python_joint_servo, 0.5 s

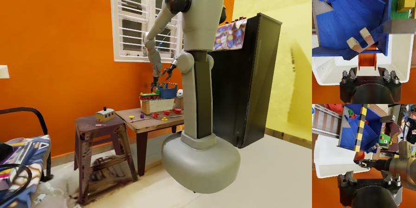R joints 6 56 -86 64 -57 38 18, 521 -77 332, 2 69 -72, -17 71 68, 79. L joints 13 -82 68 -45 53 -30 47, 535 37 171, 14 2 -99, 4 100 3, 62. Camera -814 885 450, 81 -53 -25, -54 -84 1
right.servo_j([0.106, 0.975, -1.496, 1.112, -0.989, 0.671, 0.317])
right.gripper.move(0.079)
left.servo_j([0.229, -1.429, 1.192, -0.791, 0.932, -0.527, 0.816])
left.gripper.move(0.062)

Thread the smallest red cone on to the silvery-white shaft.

left.servo_j([0.194, -1.371, 1.165, -0.928, 0.885, -0.512, 0.911])
left.gripper.move(0.063)
